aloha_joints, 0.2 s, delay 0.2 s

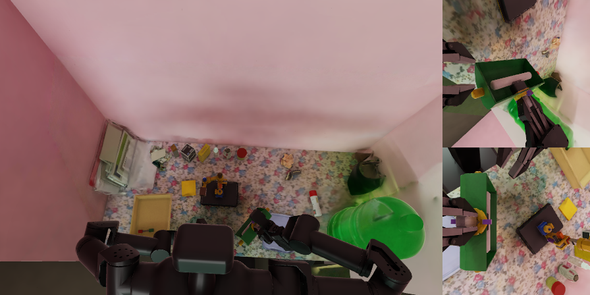R joints 0 -91 33 -153 -79 47 -22, 213 -207 200, 27 31 -91, 79 -62 2, 16. L joints -30 50 -103 -125 64 -5 23, 162 -64 143, 28 -84 -47, -65 -52 55, 34. Camera 65 -43 1399, 40 2 -92, 6 -100 1
[-0.524, 0.865, -1.806, -2.180, 1.120, -0.096, 0.396, 0.32, 0.008, -1.593, 0.570, -2.668, -1.380, 0.824, -0.389, 0.15]

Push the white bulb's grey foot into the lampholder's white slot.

[-0.467, 0.842, -1.850, -2.033, 0.760, -0.259, 0.364, 0.33, -0.035, -1.396, 0.552, -2.600, -1.836, 0.911, -0.875, 0.00]
